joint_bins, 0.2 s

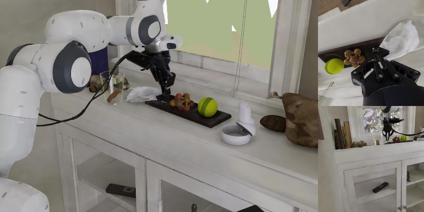R joints 1 26 -8 -73 -2 111 28, 743 -79 48, 19 -11 -97, 53 85 1, 17. Camera -492 -622 550, 84 39 -38, 42 -91 0

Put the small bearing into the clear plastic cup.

133 127 130 143 129 107 125 0
